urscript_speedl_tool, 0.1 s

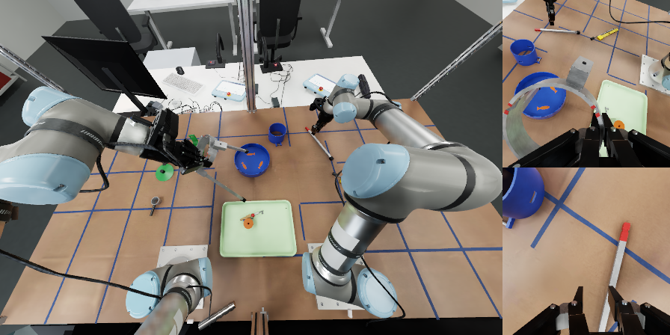R 354 715 548, -8 100 -3, 80 8 60, 33. L -162 403 199, 64 77 3, 29 -22 -93, 6. Camera 813, -5 91 41, 100 5 0

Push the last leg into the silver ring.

speedl(in_tool([0.005, 0.017, 0.005, -0.07, -0.01, 0.08]), a=5) # right
rq_move(161) # right
speedl(in_tool([0.000, 0.000, 0.000, 0.00, 0.00, 0.00]), a=5) # left
rq_move(255) # left
